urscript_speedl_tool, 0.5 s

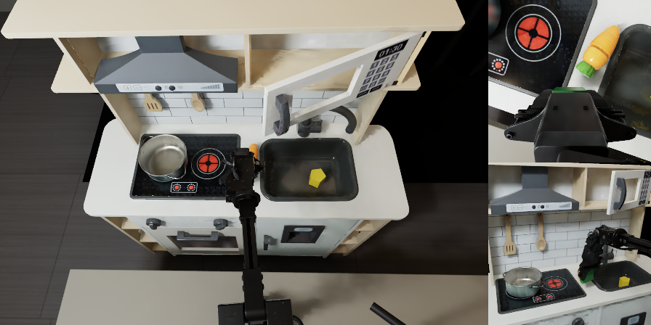R -34 669 305, -8 96 26, 95 -1 32, 37. Camera 736, -3 89 46, 100 4 0

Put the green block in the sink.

speedl(in_tool([-0.019, 0.137, 0.042, -0.10, 0.02, 0.32]), a=5)
rq_move(255)
